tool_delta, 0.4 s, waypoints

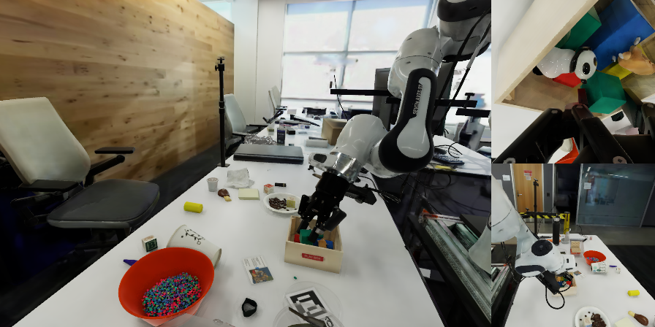R 161 366 511, -48 80 -37, 43 -15 -89, 41. Camera 430, 0 33 94, 100 -1 0

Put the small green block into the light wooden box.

R496497504500501500510
